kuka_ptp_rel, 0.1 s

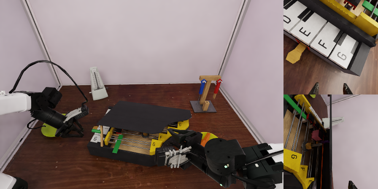R joints 88 59 30 8 49 -59, 137 -104 213, 77 59 -23, 34 -7 94, 43. L joints -9 84 53 -49 41 57, 246 252 103, 2 -67 -74, -93 -28 23, 34. Camera -163 -8 630, 78 -1 -62, -2 -100 -1

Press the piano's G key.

R: GRIP(43.7)
L: PTP_REL {A1 0.26, A2 0.01, A3 0.20, A4 -0.34, A5 -0.07, A6 0.38}
L: GRIP(34.0)
